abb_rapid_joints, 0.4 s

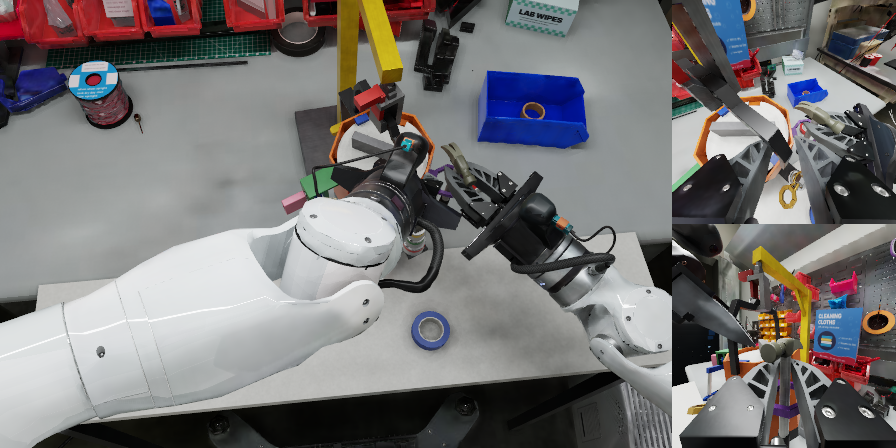R joints -8 1 -10 -125 79 -24 6, 475 -132 252, 73 66 16, 67 -74 0, 9. L joints -56 -60 25 -115 -162 20 41, 460 -78 268, 67 -38 -64, -49 -87 -1, 21. Camera 94 51 899, 44 -4 -90, -8 -100 0
T_ROB_R: MoveAbsJ [-7.9,0.7,-10.2,-125.3,78.6,-24.3,6.4], vmax, fine, tool0;
T_ROB_R: g_MoveTo 8.7;
T_ROB_L: MoveAbsJ [-56.3,-60.1,24.8,-115.0,-162.2,20.3,41.3], vmax, fine, tool0;
T_ROB_L: g_MoveTo 21.3;

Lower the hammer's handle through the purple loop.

T_ROB_R: MoveAbsJ [-9.2,0.0,-11.5,-124.5,77.1,-26.4,5.8], vmax, fine, tool0;
T_ROB_R: g_MoveTo 0.0;
